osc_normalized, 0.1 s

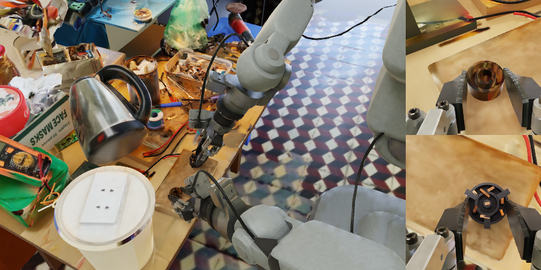R 402 167 57, 36 20 -91, 46 -89 -1, 34. L 400 281 42, 78 -31 -54, -37 -93 -1, 31. Camera 115 689 739, 33 -62 -71, -89 -46 0

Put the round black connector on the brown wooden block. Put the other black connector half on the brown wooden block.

[-0.004, 0.005, -0.014, 0.000, 0.000, 0.000, 1.00, 0.000, 0.000, 0.000, 0.000, 0.000, 0.000, 1.00]
